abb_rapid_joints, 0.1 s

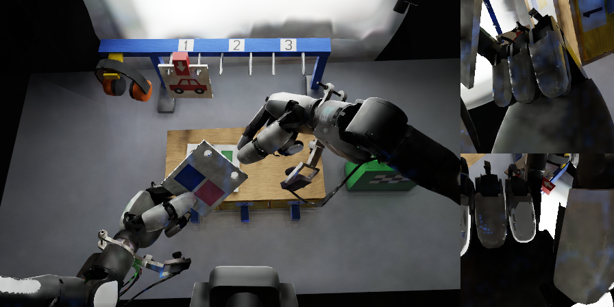R joints 5 -61 52 -13 -52 25, 375 12 265, -15 98 -9, -71 -4 70, 27, tips 40 100 69, 43 47 74, 26 76 4, 40 74 -8, 53 73 -26. L joints 70 -44 26 136 57 157, 317 115 205, 64 -57 52, 68 9 -73, 4, tips 37 -88 67, 36 -56 69, 20 -73 12, 33 -72 -2, 47 -71 -16. Camera 145 -4 862, 35 6 -93, -1 -100 -7
T_ROB_R: MoveAbsJ [5.0,-60.7,52.2,-13.4,-51.6,25.1], vmax, fine, tool0;
T_ROB_R: g_MoveTo 26.6;
T_ROB_R: Set_thumb [39.7,100.2,68.5];
T_ROB_R: Set_index [42.7,47.4,73.9];
T_ROB_R: Set_middle [26.1,75.8,4.2];
T_ROB_R: Set_ring [39.7,73.6,-8.2];
T_ROB_R: Set_little [53.1,73.2,-25.9];
T_ROB_L: MoveAbsJ [70.1,-44.5,25.9,136.2,57.3,156.7], vmax, fine, tool0;
T_ROB_L: g_MoveTo 4.5;
T_ROB_L: Set_thumb [36.9,-88.1,66.8];
T_ROB_L: Set_index [35.7,-56.3,68.6];
T_ROB_L: Set_middle [19.9,-72.7,11.9];
T_ROB_L: Set_ring [33.2,-71.7,-2.1];
T_ROB_L: Set_little [47.3,-71.2,-15.5];

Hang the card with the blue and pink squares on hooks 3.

T_ROB_R: MoveAbsJ [4.2,-62.0,52.4,-13.9,-51.4,27.3], vmax, fine, tool0;
T_ROB_R: g_MoveTo 24.0;
T_ROB_R: Set_thumb [39.7,100.5,68.6];
T_ROB_R: Set_index [42.7,47.2,73.9];
T_ROB_L: MoveAbsJ [70.2,-44.5,25.9,136.2,57.4,156.7], vmax, fine, tool0;
T_ROB_L: g_MoveTo 0.0;
T_ROB_L: Set_thumb [36.9,-88.2,66.9];
T_ROB_L: Set_index [35.7,-56.2,68.7];
